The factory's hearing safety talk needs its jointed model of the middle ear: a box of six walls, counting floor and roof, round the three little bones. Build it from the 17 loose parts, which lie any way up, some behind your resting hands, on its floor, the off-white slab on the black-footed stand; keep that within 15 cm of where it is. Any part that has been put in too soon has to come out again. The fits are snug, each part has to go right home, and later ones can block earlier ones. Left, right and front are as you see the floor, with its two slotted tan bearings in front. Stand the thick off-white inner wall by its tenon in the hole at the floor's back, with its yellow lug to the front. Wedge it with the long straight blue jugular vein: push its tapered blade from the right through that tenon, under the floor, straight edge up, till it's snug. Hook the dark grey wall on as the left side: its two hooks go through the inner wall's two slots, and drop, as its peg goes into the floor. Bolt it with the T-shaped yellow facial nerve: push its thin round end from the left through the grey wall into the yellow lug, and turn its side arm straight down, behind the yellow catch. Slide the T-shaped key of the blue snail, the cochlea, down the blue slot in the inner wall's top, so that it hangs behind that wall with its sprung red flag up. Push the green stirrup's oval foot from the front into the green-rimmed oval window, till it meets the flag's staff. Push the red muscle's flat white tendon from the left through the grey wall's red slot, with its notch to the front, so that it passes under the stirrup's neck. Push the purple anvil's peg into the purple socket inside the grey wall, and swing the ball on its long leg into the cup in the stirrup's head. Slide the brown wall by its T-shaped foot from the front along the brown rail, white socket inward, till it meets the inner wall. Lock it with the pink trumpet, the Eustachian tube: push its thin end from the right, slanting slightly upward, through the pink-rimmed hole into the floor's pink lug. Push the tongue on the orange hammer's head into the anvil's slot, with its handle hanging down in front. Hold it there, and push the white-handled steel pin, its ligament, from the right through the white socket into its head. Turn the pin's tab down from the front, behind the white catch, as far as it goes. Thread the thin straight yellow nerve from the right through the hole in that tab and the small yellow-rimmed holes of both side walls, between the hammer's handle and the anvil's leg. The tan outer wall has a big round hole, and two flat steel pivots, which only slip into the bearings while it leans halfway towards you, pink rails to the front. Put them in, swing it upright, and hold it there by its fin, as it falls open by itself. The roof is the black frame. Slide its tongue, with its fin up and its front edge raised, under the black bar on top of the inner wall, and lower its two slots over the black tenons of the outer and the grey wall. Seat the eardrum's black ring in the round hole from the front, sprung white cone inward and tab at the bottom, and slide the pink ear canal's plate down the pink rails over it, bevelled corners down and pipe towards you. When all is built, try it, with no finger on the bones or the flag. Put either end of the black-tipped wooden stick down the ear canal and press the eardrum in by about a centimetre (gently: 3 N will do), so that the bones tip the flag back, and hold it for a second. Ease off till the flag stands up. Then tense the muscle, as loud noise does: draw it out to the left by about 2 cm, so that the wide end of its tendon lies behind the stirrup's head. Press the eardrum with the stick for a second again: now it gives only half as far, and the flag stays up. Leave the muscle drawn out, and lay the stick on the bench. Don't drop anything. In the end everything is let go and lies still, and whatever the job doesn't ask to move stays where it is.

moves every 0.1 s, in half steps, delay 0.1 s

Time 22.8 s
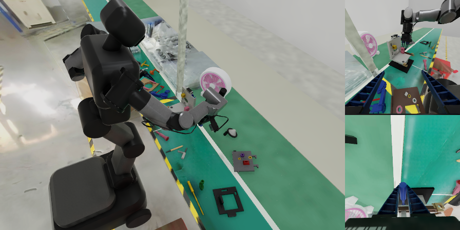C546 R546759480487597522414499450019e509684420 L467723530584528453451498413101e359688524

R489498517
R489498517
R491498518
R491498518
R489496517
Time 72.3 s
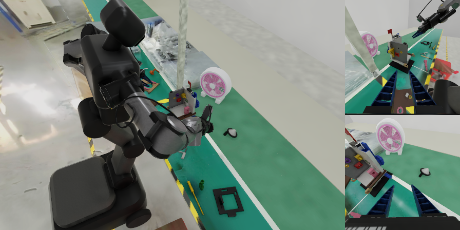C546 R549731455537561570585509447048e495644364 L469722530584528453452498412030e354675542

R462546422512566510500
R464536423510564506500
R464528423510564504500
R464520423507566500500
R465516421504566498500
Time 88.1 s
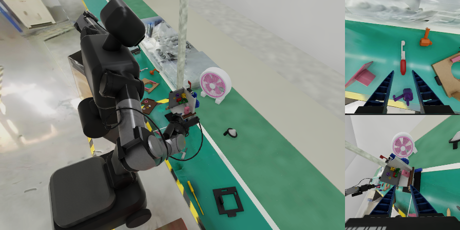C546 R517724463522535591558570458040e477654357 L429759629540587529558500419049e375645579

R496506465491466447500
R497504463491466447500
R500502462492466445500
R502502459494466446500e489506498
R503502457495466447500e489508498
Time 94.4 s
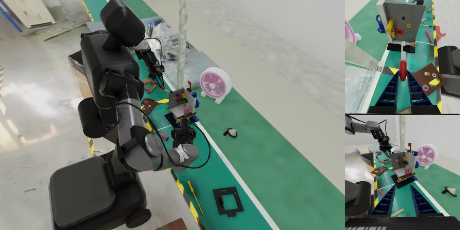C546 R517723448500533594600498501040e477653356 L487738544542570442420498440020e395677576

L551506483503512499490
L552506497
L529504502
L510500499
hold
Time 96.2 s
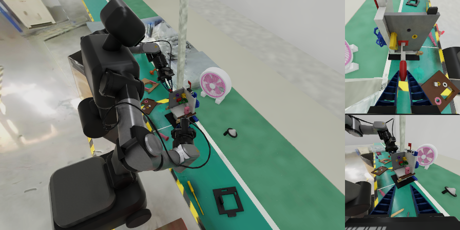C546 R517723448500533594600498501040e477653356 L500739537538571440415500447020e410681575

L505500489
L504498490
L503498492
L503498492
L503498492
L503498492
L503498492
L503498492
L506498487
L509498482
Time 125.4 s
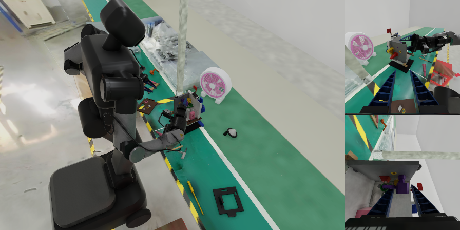C546 R524726497524497597496400498047e456703394 L475722518584529455453498412037e356682532

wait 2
R496500473
R489500450
R477506428499502502500
R469506421501502506500
R435508445502504527539
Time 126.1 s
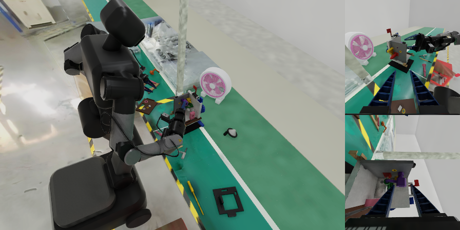C546 R521725488524496597497400496047e451700390 L475722518584529455453498412037e356682532

R408508473504508545539
R394520495501502558526e416462473
R405532501497498564507e447462468
R424538511494494562500
R433544519491490563500
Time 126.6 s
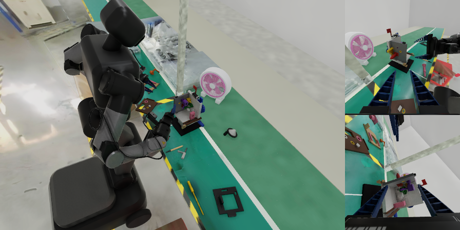C546 R501730483526507596542409496085e437692381 L475722518584529455453498412037e356682532

R447544528489490559500
R453540537487488554500
R456538543485490550500
R458536547484492547500e613496489
R452532553481494545500e658488505
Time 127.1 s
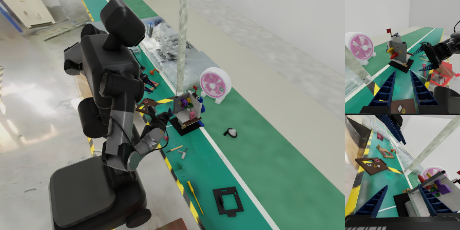C546 R489742491511529595583444507085e455688374 L475722518584529455453498412037e356682532

R453526555479494541500
R464514534486492522500
R463508536484498518500
R471512524482504517500e603480561
R453510537477500521500e604484590
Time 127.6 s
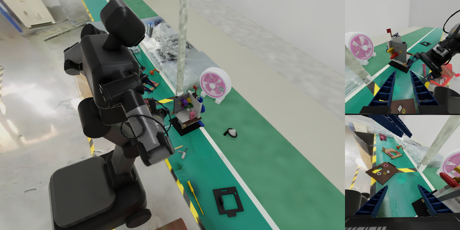C546 R480748502501545589596473512085e489685382 L475722518584529455453498412037e356682532

R454516539472506522500
R442504546474504519500
R450504534476506516500
R470500521489502507500e505512544 Le501502498
R487496509e491510504 Le501502498
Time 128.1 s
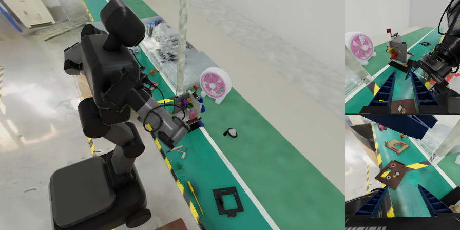C546 R470752510497564577599492510085e504685403 L475722518584529454453498412037e356682532

Re485510486 Le501500498
Re484510485 Le500500500
Re484510485 Le500500500
R483506508490506508500
R471518524481508512500
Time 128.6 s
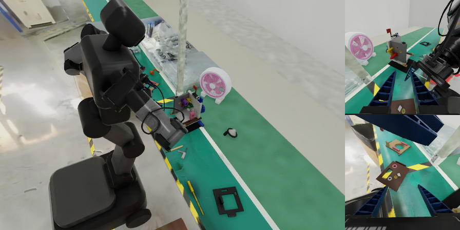C546 R468752510497566575599494509085e502688403 L475722518584529454453498412037e356683532

R477508526489504507500
R495502511
hold
hold
hold
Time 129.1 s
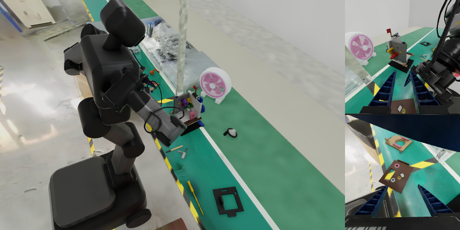C546 R465754513496571571600498507085e501690410 L475722518584529454453498412037e356682532

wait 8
L485488516498502499500
L469478535498504496500
L453472555498506496500
L446466563498508496500
L444464569499508494500
L444464569499508494500
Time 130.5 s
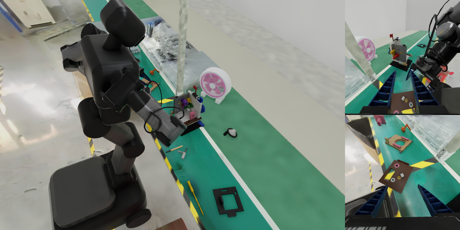C546 R465754513496571571600498507085e501690410 L465714528582524449448497415037e353677534

L451468559499506497500
L459472550499506497500
L477486528
L494496513
hold
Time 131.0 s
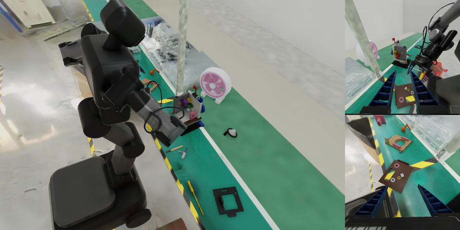C546 R465754513496571571600498507085e501691410 L456708539581521445444498417037e352673539

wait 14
R496514514
R492526528499500502500
R488534537498500503500
R489536540496500502500
R491532537
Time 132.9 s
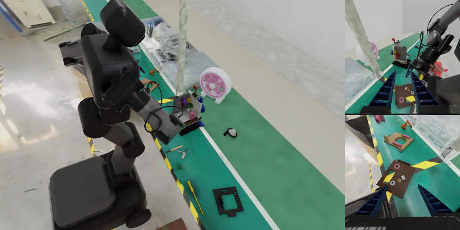C546 R464759519496572569600500506085e499693415 L456708539580521444443498418037e352673539

R491528532
R493526529
R495526527
R496526526
R497526524
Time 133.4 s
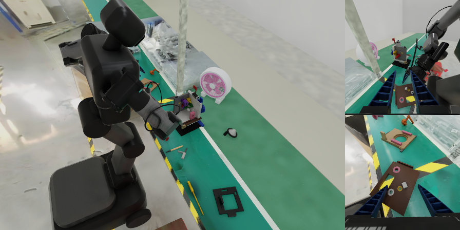C546 R463767526496572569600500506085e496696423 L456708539580521444443498418037e352673539

R496514514500500500460
R497504505500500500460
R498502499499500502460
R499502497499500502460
R499502497500500500460
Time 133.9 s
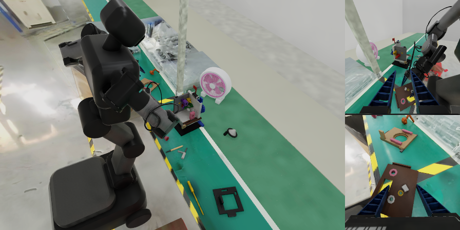C546 R462769529495572569600500506075e495697426 L456708539580521444443498418037e352673539

hold
R499486497
R499468497
R498454503
R498452503
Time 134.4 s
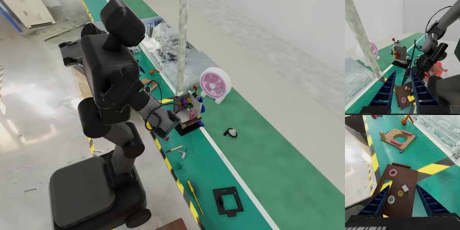C546 R463765528496573568600501506074e496696425 L456708539580521444443498418037e352673539

R498470503
R499488502
hold
hold
R497496501
R497496501
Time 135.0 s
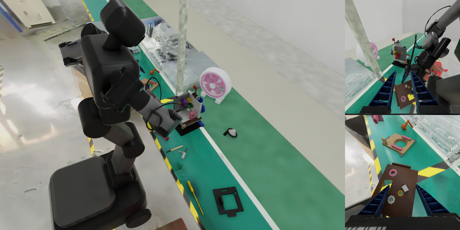C546 R462761528496572569600500506074e498694425 L456708539580521444443498418037e352673539

hold
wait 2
R504476500504502505490 L515512484502498501500
R507454500509504513490 L530522467502496504500
R515444495514506519490 L541528450501494503500
R519446486516508520490 L545530448501494503500
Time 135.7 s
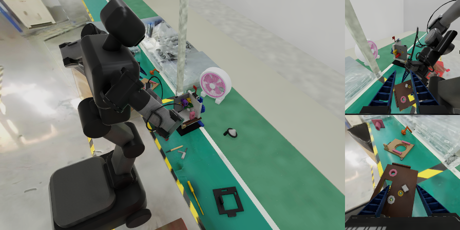C546 R463754528492569572600506504074e499693421 L460711536581524447446499416037e352675537

R524460470518512523490 L542528449499494502500
R524468463521514527490 L539524454499496502500
R527486446517520532490 L538522455501496503500
R526494436517524537490 L537522457501496503500
R522506428510528544490 L534520458499496502500
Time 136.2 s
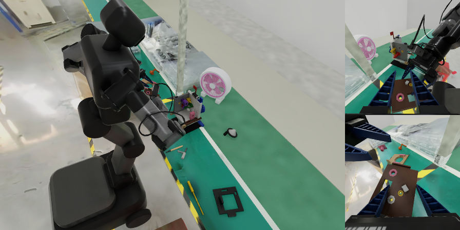C546 R469745520488552584595530495074e498690401 L470719525583527452450499413037e354680534

R518512426504530550490 L533520459499496502500e515524481
R512512436499528549490 L520510472e508516484
R506514445494526546490 L507500488
R500508455492524547490 L502498497
R497502460489524547490 L502498497
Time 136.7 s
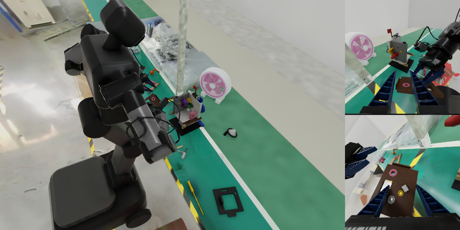C546 R473747505488546588570566475074e489687383 L475722519584528453452498412037e357683532

R494498465489524547490 L502498497
R492496469488524549490
R489494472486524552490
R488490474483524553490
R489484476482522555490
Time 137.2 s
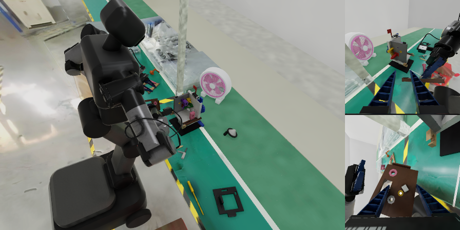C546 R471746497486551585526585454074e489682378 L475722519584528453452498412037e357683532

R490480479482522555490e529468495
R488478481482522555490
R485476483481522556490
R487472487479522555490
R489466488479522555490
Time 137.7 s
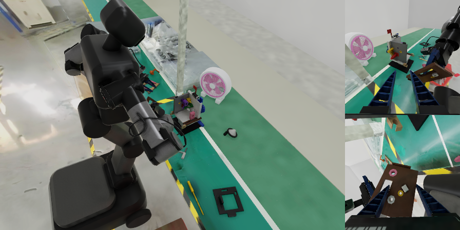C546 R468741492475555580470574440074e495674376 L475722519584528453452498412037e357683532

R492458490479522555490
R493456489479522555490
R501446487477522554490
R507438485476522553490
R540430474478520535490
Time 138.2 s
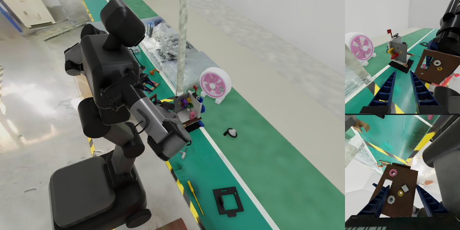C546 R466729488463555575427533439074e502663375 L475722519584528453452498412037e357683532

R568424463479520522490
R595458444484516495490
R605494432490508475490
R599532423492508476490
R591552423494510480490
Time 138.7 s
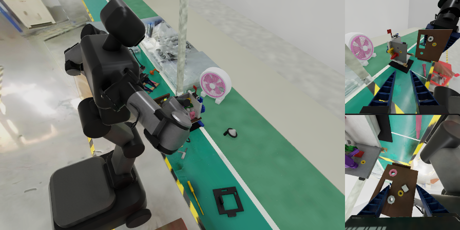C546 R485719476470563571419523445074e501643369 L475722519584528453452498412037e357683532

R573560430493512489490
R560560443493512496490
R547550475496508500490
R539540501
R521520511
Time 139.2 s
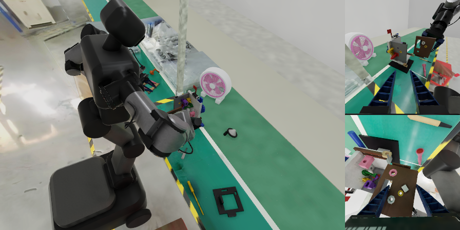C546 R501732464480568570418528450074e497642365 L475722519584528453452498412037e357683532

R507508504e497518501
Re495510497
hold
hold
hold
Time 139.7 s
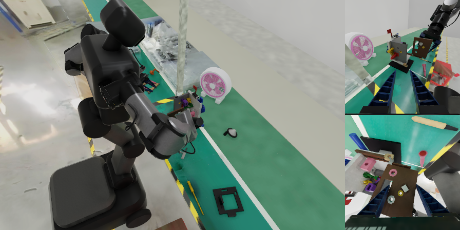C546 R503733465480568571418528450074e498646366 L475722519584528453452498412037e357683532

hold
R504504498
R508508495501500503490
R511508498
R512508500
R511504505
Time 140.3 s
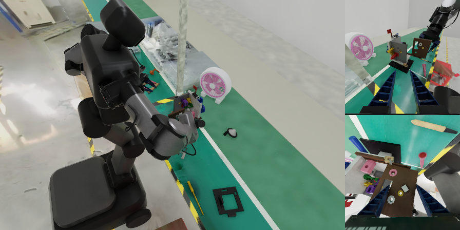C546 R504735464479568571418527450074e498648366 L475722519584528453452498412037e357683532

R514502509
R511502509
R507502507
R507504504
R507504504
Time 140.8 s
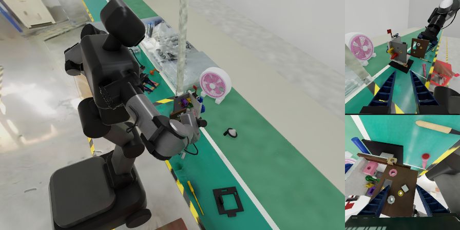C546 R507736465480568571418527450074e499650367 L475722519584528453452498412037e357683532

R507504504
R507502504
R508502505
R508500505
R507500507
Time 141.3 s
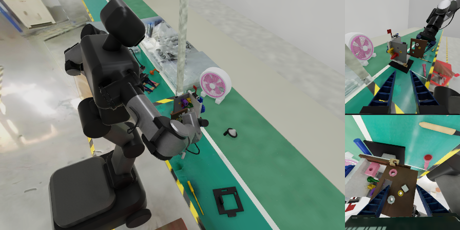C546 R509736466480568571418527450074e499651368 L475722519584528453452498412037e357683532

R508500505
R508500505
R508500505
R508500505
R508502505
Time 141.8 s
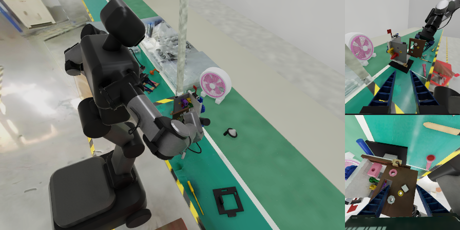C546 R511736468480568571418527450074e500652369 L475722519584528453452498412037e357683532

R508502505
R508500505
R505500503
hold
hold
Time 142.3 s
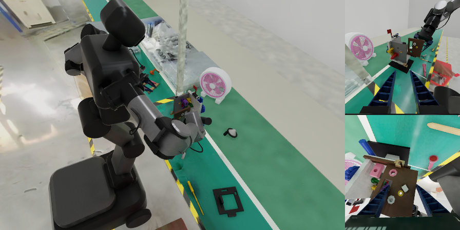C546 R512736469480568571418527450074e501653370 L475722519584528453452498412037e357683532

hold
R505500503500500500514
R512500507500500500507
R510500506500500500506
R512500507
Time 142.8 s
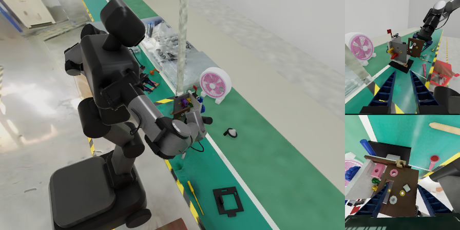C546 R514736470479568571418527450082e502654371 L475722519584528453452498412037e357683532

R514502509
R512500507
R513500506
R515502507
R510500506
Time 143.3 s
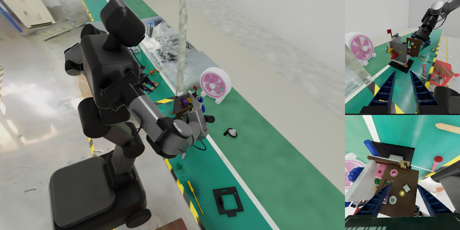C546 R517736471479568571418527450082e503655373 L475722519584528453452498412037e357683532

R510500506
R514502509
R512502507
R510500506
R513500506
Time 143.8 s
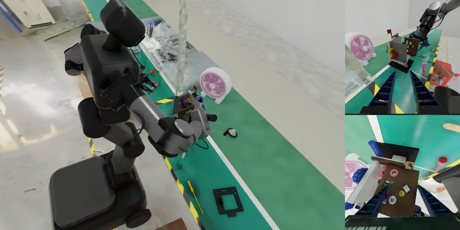C546 R519736473479568571418527450082e504657375 L475722519584528453452498412037e357683532

R511500505
R513500506
R514500509
R512500507
R510502506
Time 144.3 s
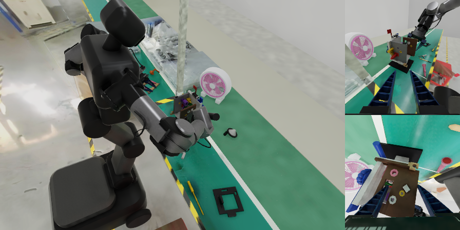C546 R522736475479568571418527450082e506658376 L475722519584528453452498412037e357683532

R515502507
R511500505
R512500507
R514500509
R510500506
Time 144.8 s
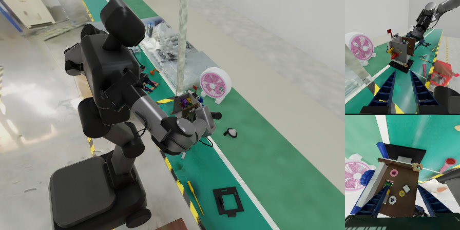C546 R525736477479568571418527450082e507660378 L475722519584528453452498412037e357683532

R511502505
R515502507
R510500506
R505500503e497510501
R504500500e496508500
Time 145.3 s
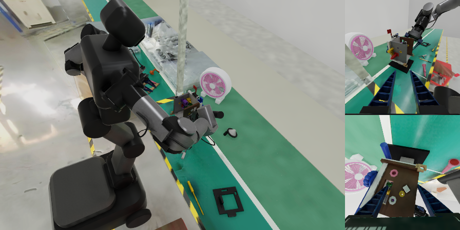C546 R527736478479568570418527450082e508661380 L475722519584528453452498412037e357683532

R504498500
R504498500
R504498500
R504500500
R504500500
R504498500
R504498500
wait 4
R503500502501500498504
hold
hold
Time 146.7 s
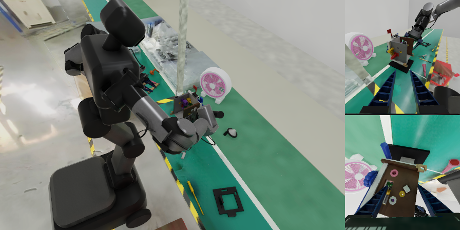C546 R527736478479568571418527450084e507661380 L475722519584528453452498412037e357683532

hold
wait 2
R506482480
R510464461
R504466438495502504500
R491478425489502510500
